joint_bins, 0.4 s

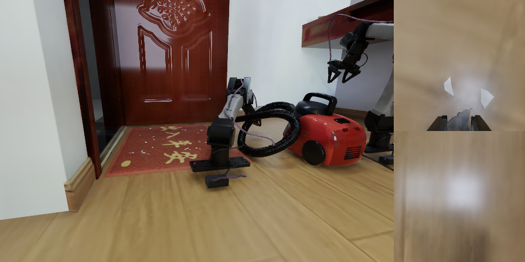R joints -12 74 91 -80 -6 -12, 271 -390 319, 47 1 -89, 2 -100 0, 90. L joints -36 157 139 -33 24 26, 495 -87 54, 23 -66 -72, -94 -35 1, 13. Camera -569 560 306, 95 -22 -24, -23 -97 0

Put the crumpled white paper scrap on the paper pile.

128 128 128 128 128 128 255 126 131 128 131 128 129 30
